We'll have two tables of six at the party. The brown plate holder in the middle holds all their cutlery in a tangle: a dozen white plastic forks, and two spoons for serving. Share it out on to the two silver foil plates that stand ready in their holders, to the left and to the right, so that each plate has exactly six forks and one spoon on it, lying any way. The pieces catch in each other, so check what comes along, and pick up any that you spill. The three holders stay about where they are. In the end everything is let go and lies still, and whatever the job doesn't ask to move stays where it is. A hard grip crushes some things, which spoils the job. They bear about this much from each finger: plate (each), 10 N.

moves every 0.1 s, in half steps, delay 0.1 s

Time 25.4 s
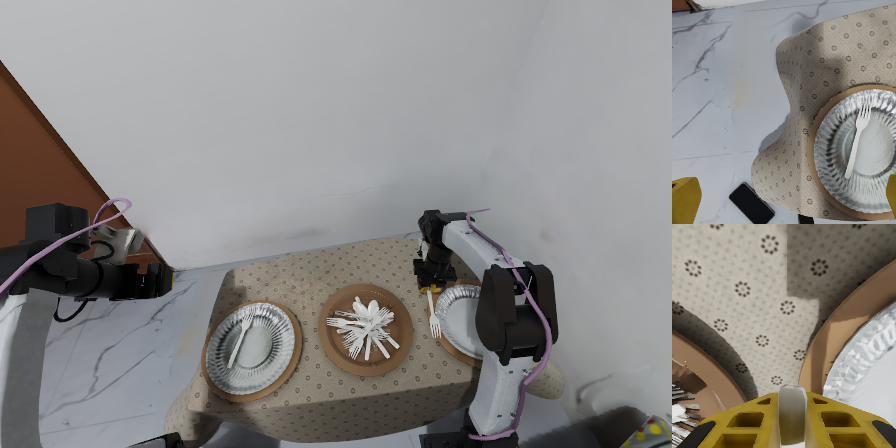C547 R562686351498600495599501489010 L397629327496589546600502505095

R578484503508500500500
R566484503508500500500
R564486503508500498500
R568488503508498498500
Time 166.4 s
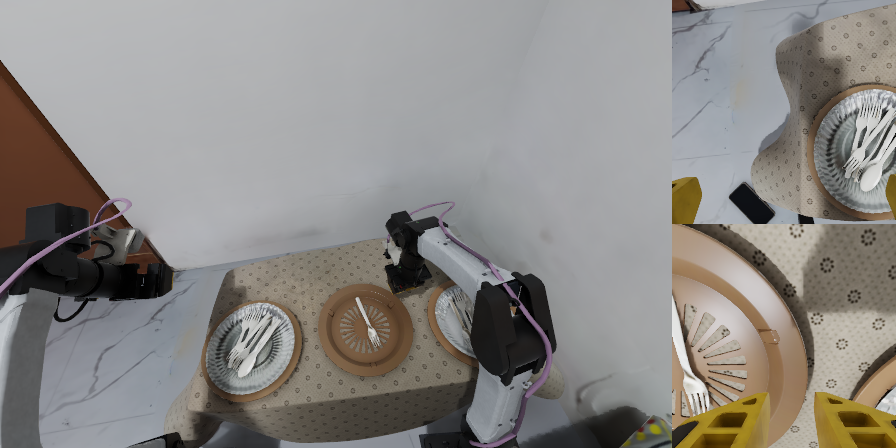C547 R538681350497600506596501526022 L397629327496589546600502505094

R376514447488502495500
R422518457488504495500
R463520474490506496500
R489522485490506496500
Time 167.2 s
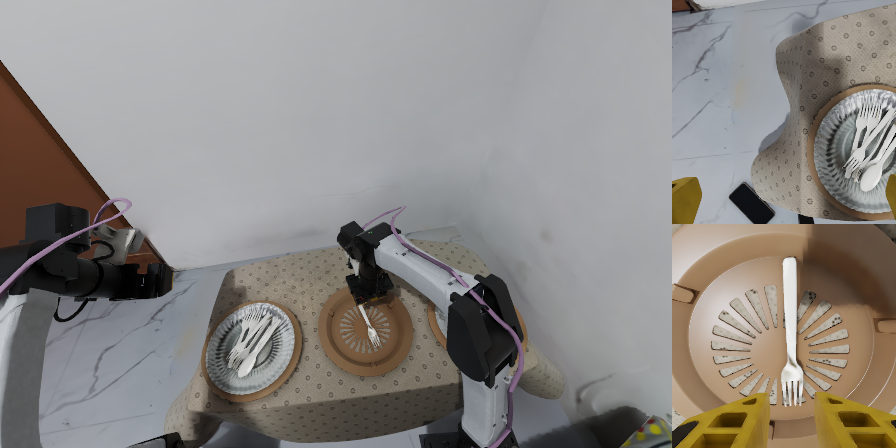C547 R517680342497600503596502528022 L397629327496589546600502505094

R496518496
R498514498
R500506498
hold
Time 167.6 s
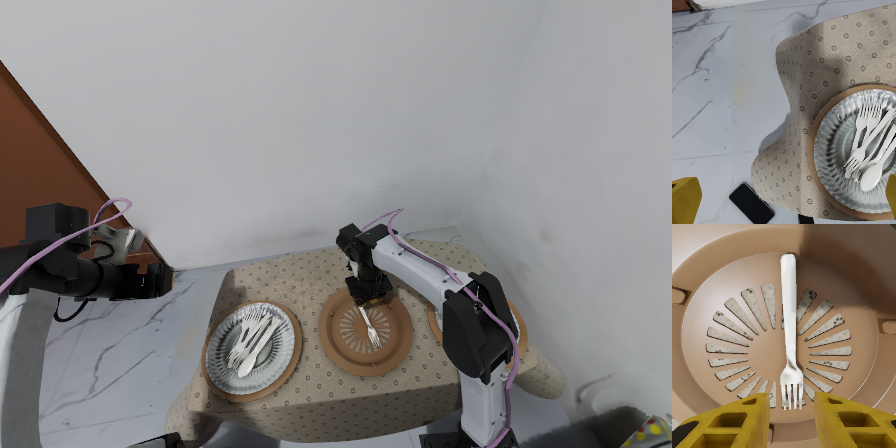C547 R517682342499600501596501527022 L397629327496589546600502505094

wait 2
R502530492500500500508
R505560486500500500508
R507582480500502500505
R498554492
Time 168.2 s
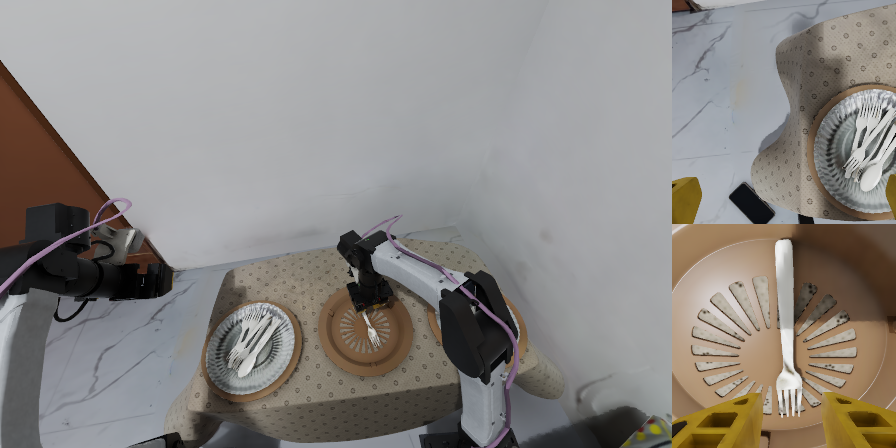C547 R519691338502600497596499527030 L397629327496589546600502505094

R490546508510500506500
R483548515510500506500
R488550509508498504500
R490548506
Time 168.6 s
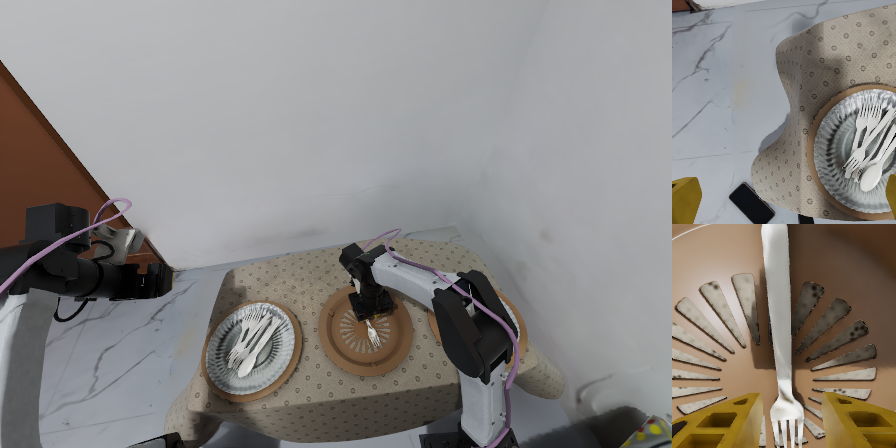C547 R519699338500600499596500526030 L397629327496589546600502505094

R492534504
R492522504
R492512502
R494508500
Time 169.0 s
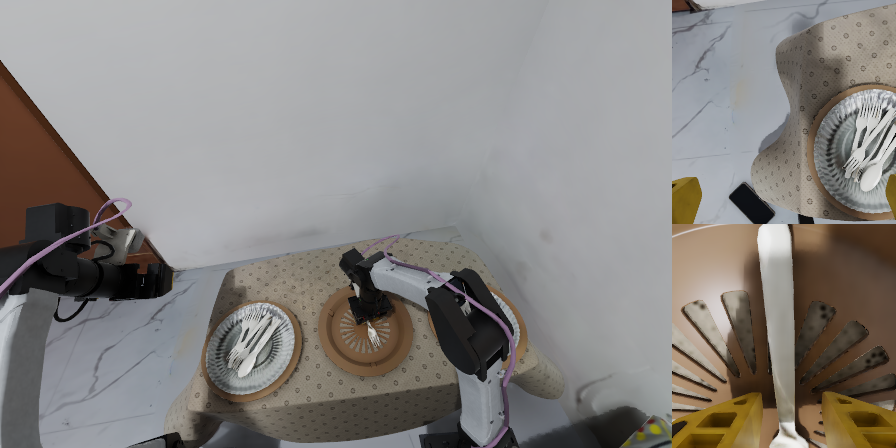C547 R518702339499600501596501526030 L397629327496589546600502505094

R496508496498498500495
R496508494498498500495
R496508494498498498494
R498506494498498498494
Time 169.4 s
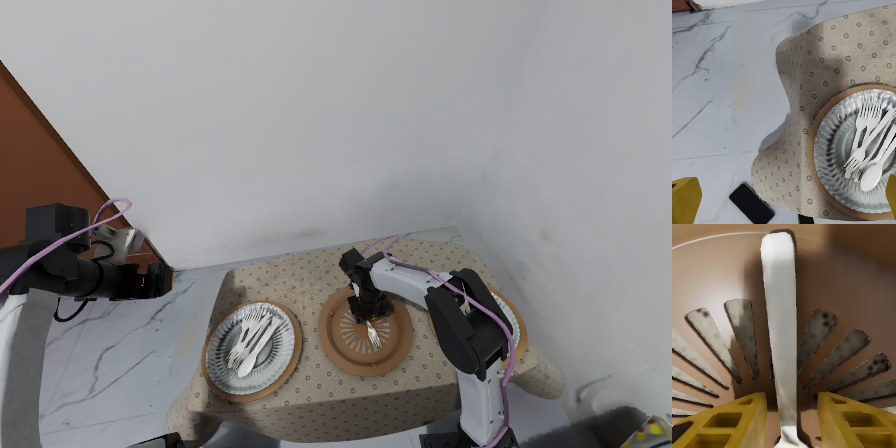C547 R518703339499600501596501526024 L397629327496589546600502505094

R498504496500498500494
R500502498500500500494
R502502498500500500494
R502502498500500500494
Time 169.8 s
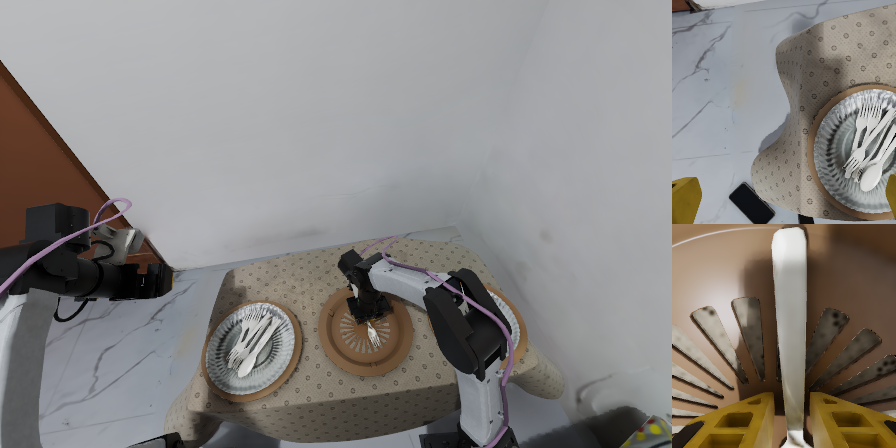C547 R518703339499600501596501527017 L397629327496589546600502505094

R502502498500500500495
R502502498498500500495
R502502496498500500495
R502502498498500500495
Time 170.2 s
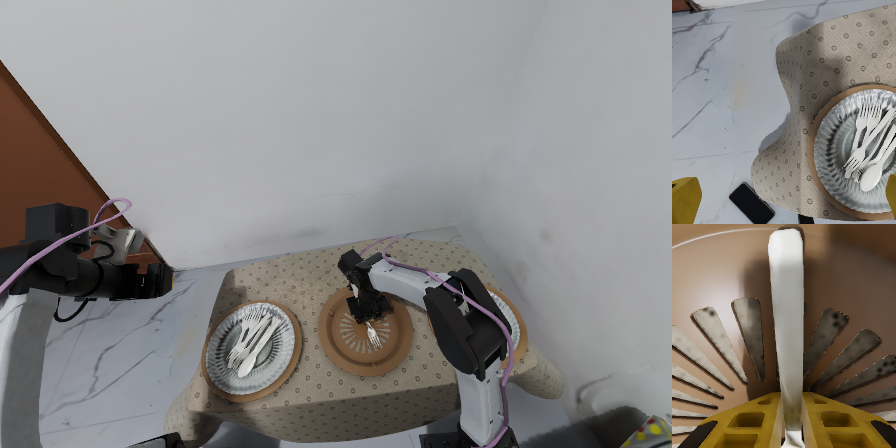C547 R518703339498600501596501527008 L397629327496589546600502505094

R502502498500500498495
R504502498500500498495
R502502498498500498495
R500480504498500500507
R498458510
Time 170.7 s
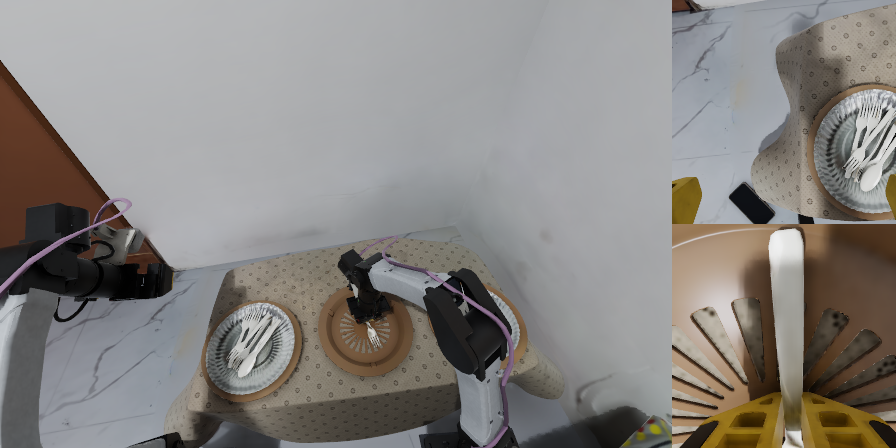C547 R518703339498600501596501527008 L397629327496589546600502505094

R497428512
R495402518
R497388514
R502382508
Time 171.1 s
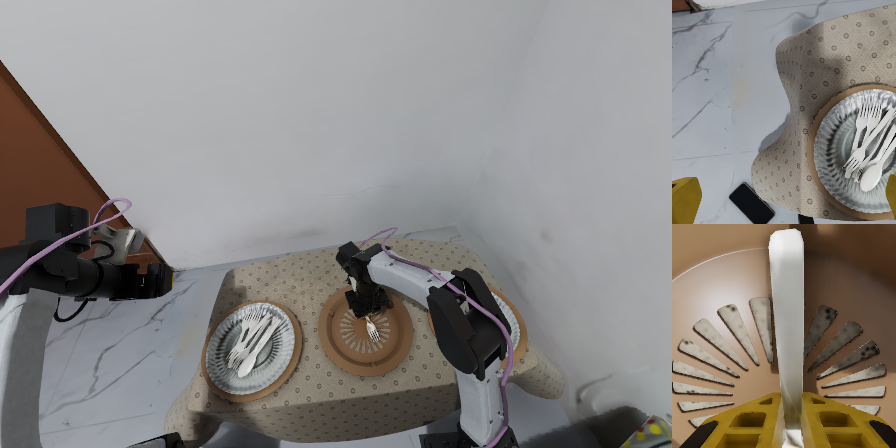C547 R516696341499600500596501527008 L397629327496589546600502505094

R506408500
R508436496
R510460492
R506462498
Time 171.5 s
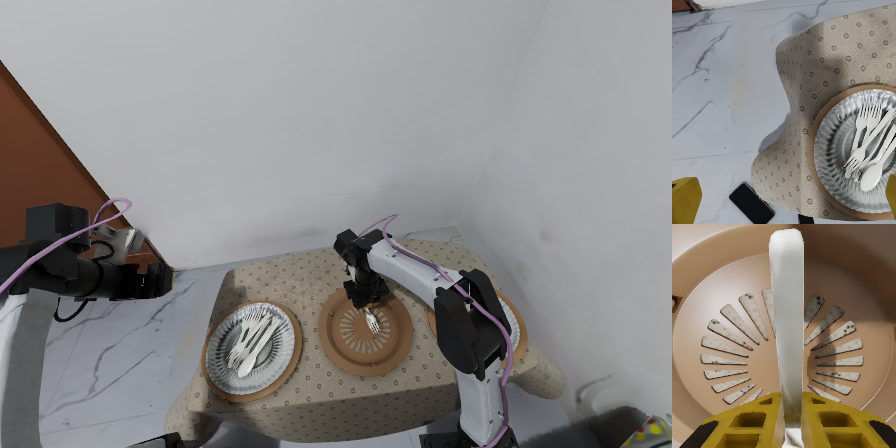C547 R517687341501600498596500527008 L397629327496589546600502505094

R502464506506498504500
R500464508508498504500
R498470510508500504500
R500484508506500502500
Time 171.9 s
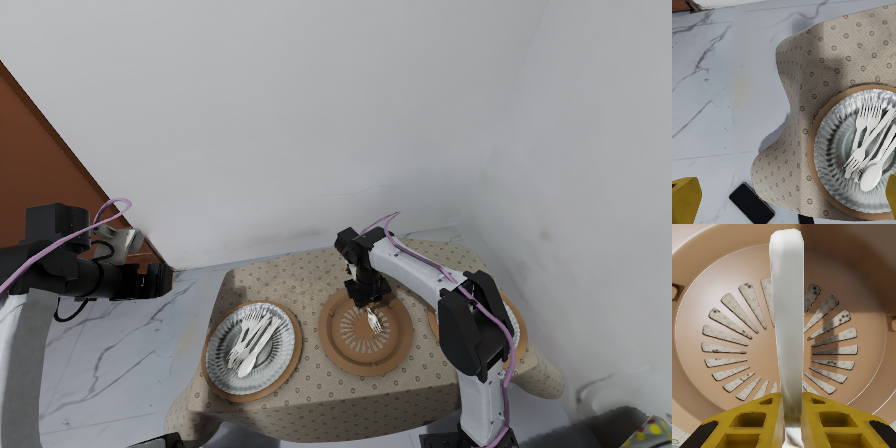C547 R517684341500600499596500528008 L397629327496589546600502505094

R502498504
R502506502
R500506502
R500506500
R500506500
R498506500
R498506500
R498506500
R498506500
R500506500
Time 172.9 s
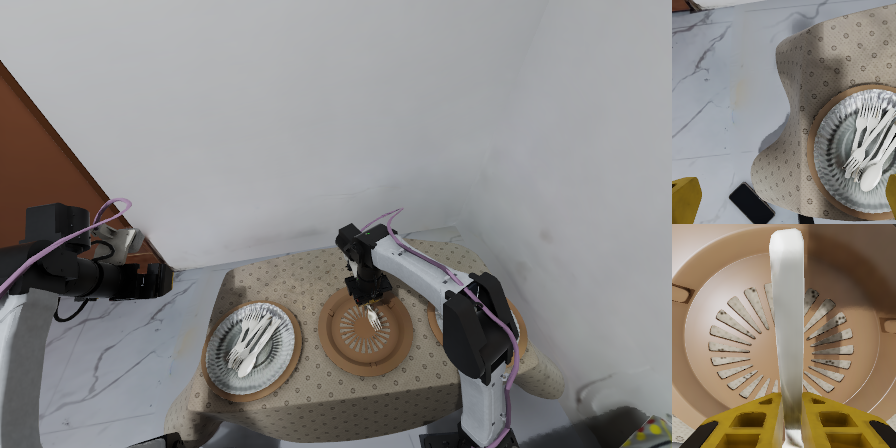C547 R516682342498600501596501528008 L397629327496589546600502505094

R500506498
R500506498
R500504498
hold
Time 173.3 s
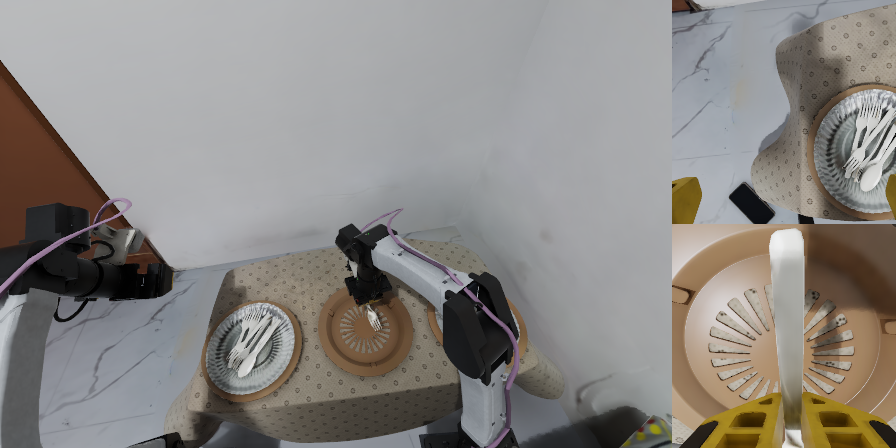C547 R516682342498600501596501528008 L397629327496589546600502505094

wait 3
R472504489498508504500
R443506479500516506500
R423506475500520508500
R407506472502524510500
R403502476501528514500
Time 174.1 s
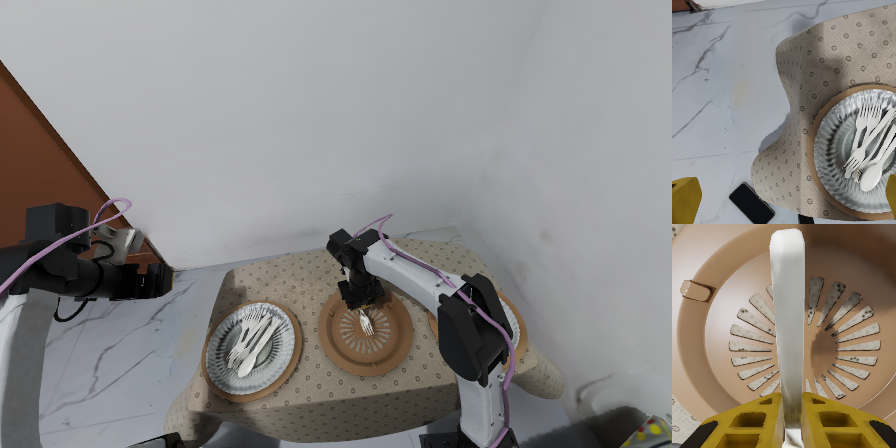C547 R508684337498600500597502522008 L397629327496589546600502505094

R407498482503530514500
R405496484503530516500
R403496482503532514500
R405498482503530514500
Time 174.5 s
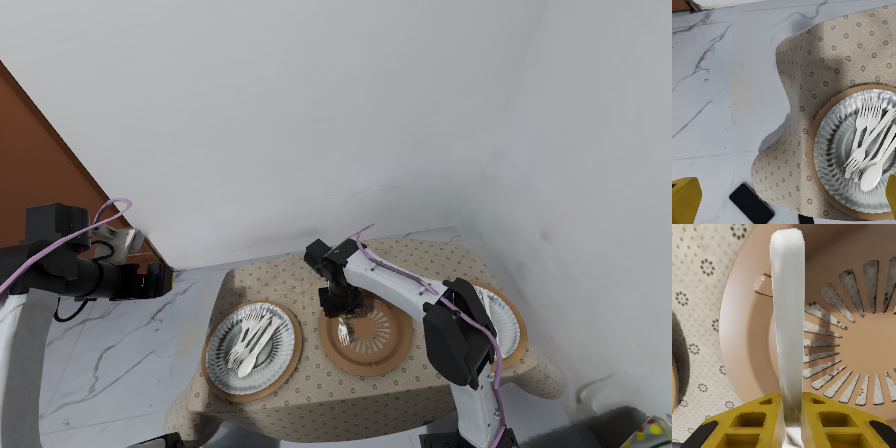C547 R495684333493600502599507511008 L397629327496589546600502505094

R403498480503530514500
R403498480503532514500
R405496482503532514500
R405498480503532514500
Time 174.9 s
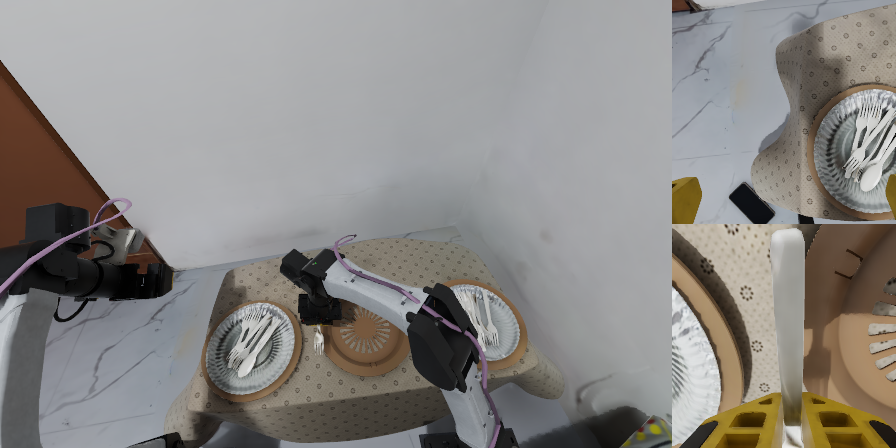C547 R481685329488599504599512499008 L397629327496589546600502505094

R405498480503532514500
R407498480503530514500
R405500480503530514500
R405502480503530514500
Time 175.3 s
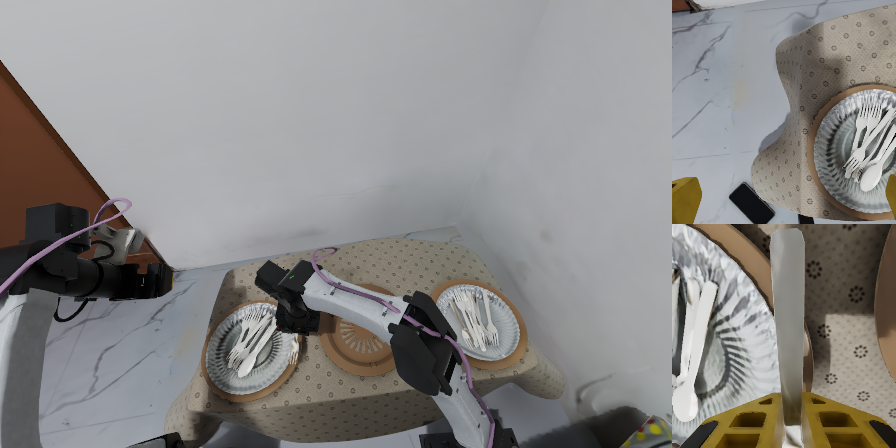C547 R469686325483598506598517488008 L397629327496589546600502505094

R409504482503530514500
R417522484505532512500
R425540487505532512500
R432548491505530512500
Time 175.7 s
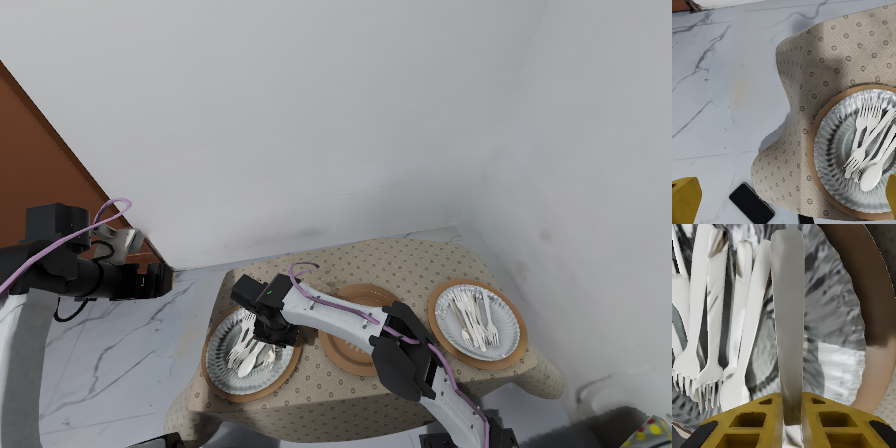C547 R455689319479598508594522475008 L397629327496589546600502505094

R448546500508522510500
R466542506508516508500
R481532511508510504500
R489526512506508502500
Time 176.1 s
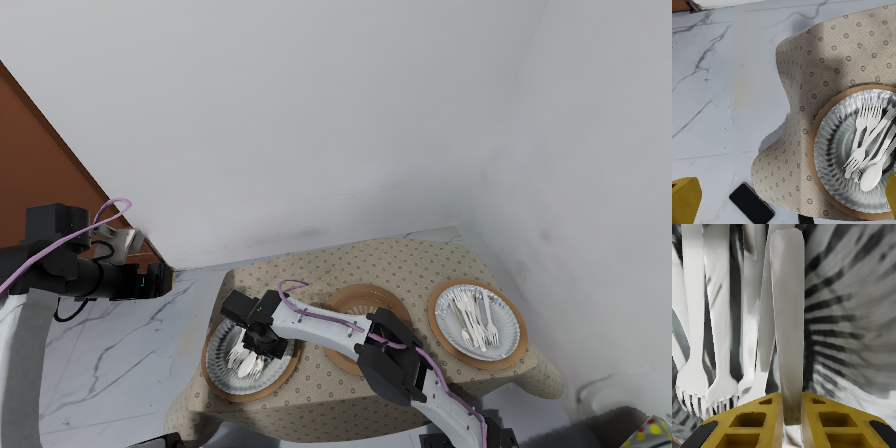C547 R449696318476597510591526468008 L397629327496589546600502505094

R490520510506504500515
R494518508506504500515
R496470506504502498509
R498424504
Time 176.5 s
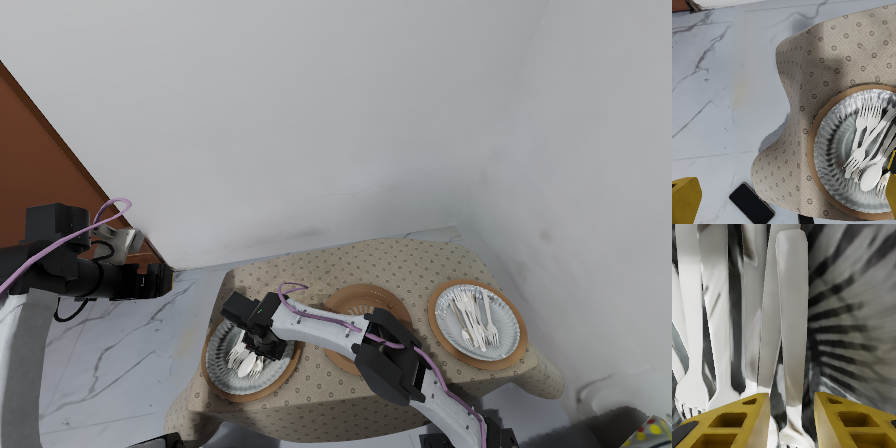C547 R448697319475596511590527467022 L397629327496589546600502505094

R508382498506502502523
R528364491506502502523
R549362480506502500513
R553340478506502502500
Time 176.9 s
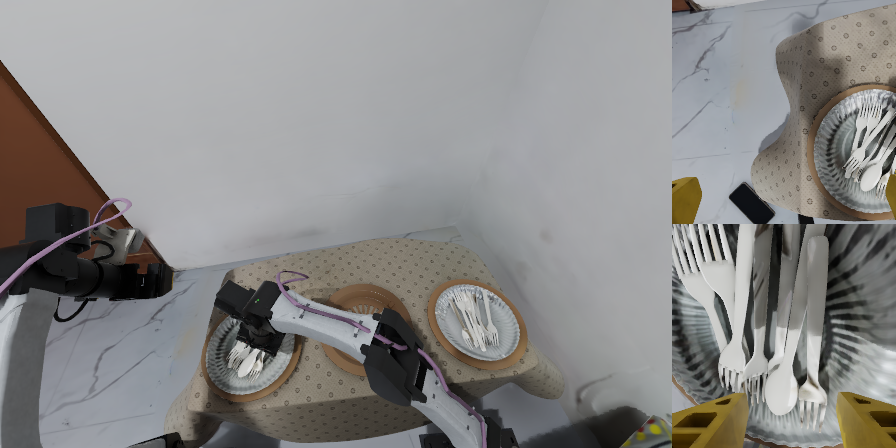C547 R450683318476596511591526467045 L397629327496589546600502505094

R537366486508502506500
R524408493508502506500
R518456495506502500500
R512480499
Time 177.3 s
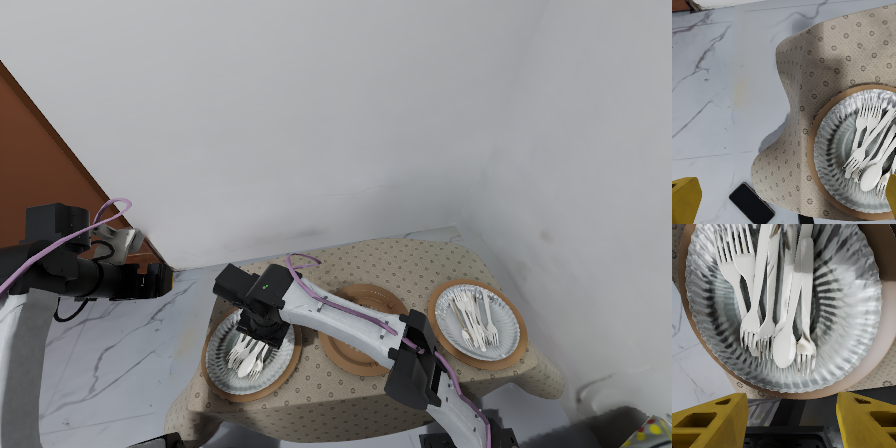C547 R453668316473595512590530467045 L397629327496589546600502505094

R506482500
R502480502506502502500
R500480502506502504500
R498480502506502504500
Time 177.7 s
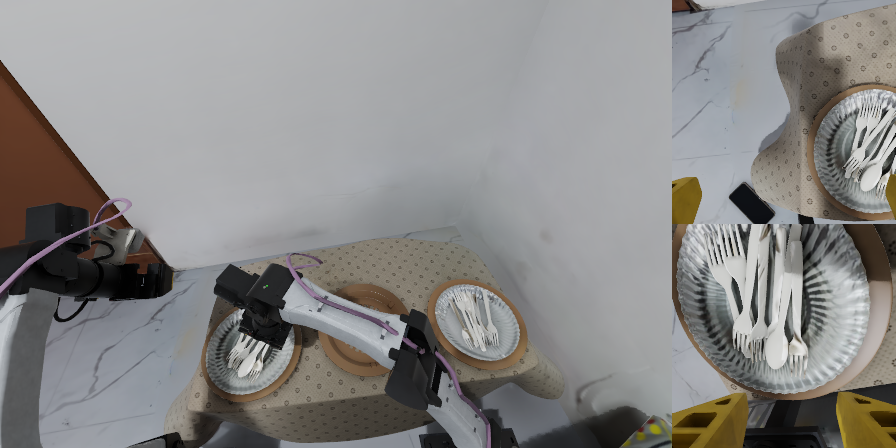C547 R454668316475596513590528467045 L397629327496589546600502505094

R498480500
R498482500
R498488500
R498494500
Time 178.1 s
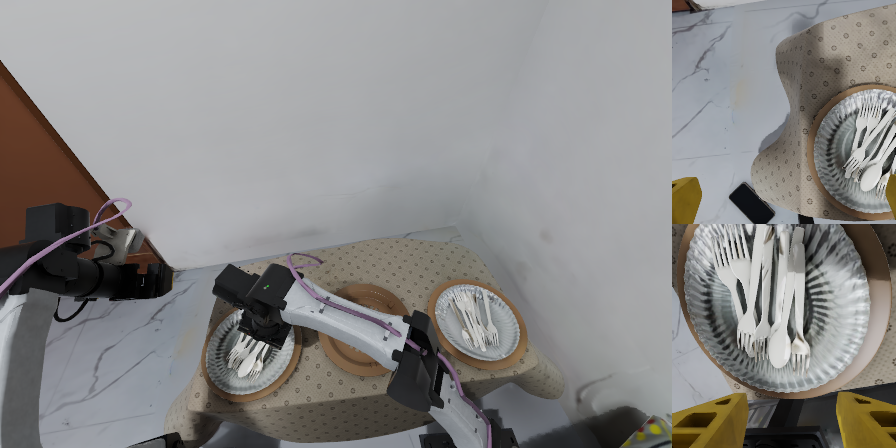C547 R454666316474595515589530467045 L397629327496589546600502505094

hold
hold
hold
hold
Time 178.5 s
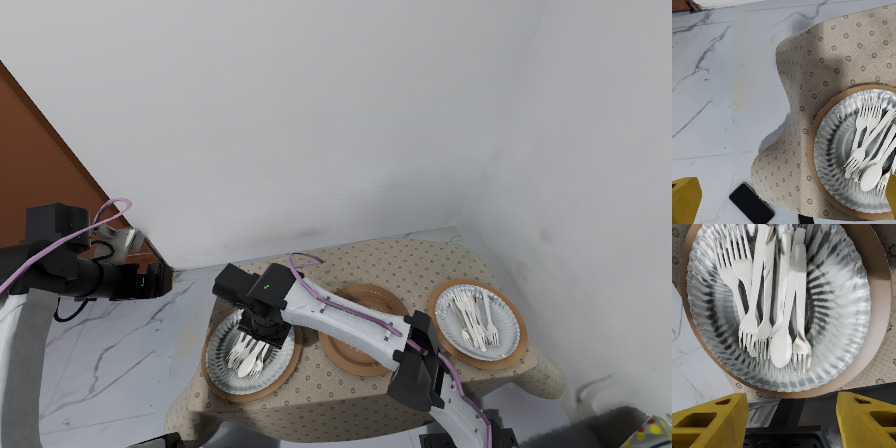C547 R454666316474595515589530467045 L397629327496589546600502505094

hold
hold
hold
hold
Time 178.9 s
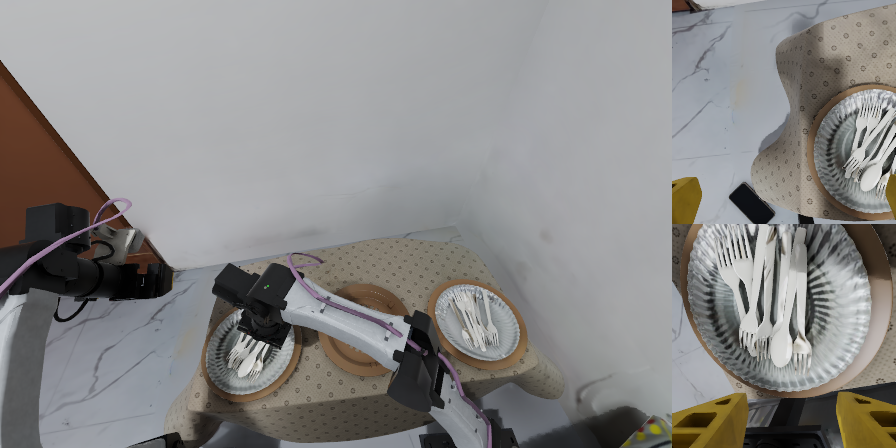C547 R454666316473595515589530467045 L397629327496589546600502505094

hold
hold
hold
hold
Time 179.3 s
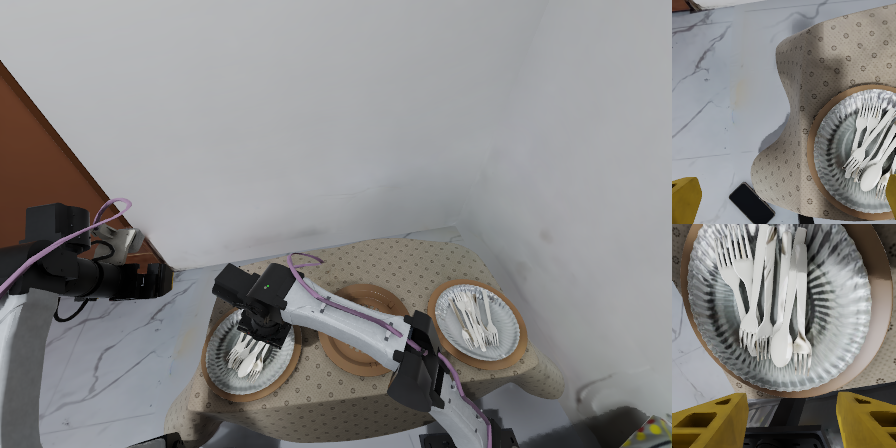C547 R454666316473595515589530467045 L397629327496589546600502505094

done
